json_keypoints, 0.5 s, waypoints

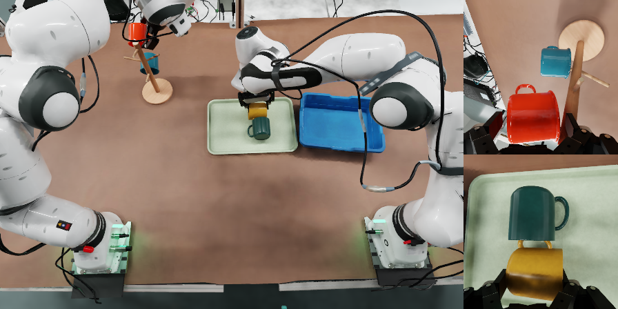R 474 -63 51, -19 -16 -97, -6 99 -15, 73. L 651 358 284, 20 62 -76, -95 -5 -29, 89. Camera -116 36 1043, 37 1 -93, -2 -100 -2
{"right": {"points": [496.8, -43.6, 166.8, 476.2, -108.8, 57.9, 470.9, -17.6, 43.5]}, "left": {"points": [627.9, 283.4, 374.5, 599.4, 355.0, 267.6, 703.5, 360.9, 299.4]}}

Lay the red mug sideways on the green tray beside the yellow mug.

{"right": {"points": [486.7, -47.3, 164.1, 465.8, -92.2, 51.7, 463.3, -40.6, 43.7]}, "left": {"points": [622.2, 288.8, 377.8, 615.5, 361.3, 276.3, 681.3, 364.8, 298.2]}}
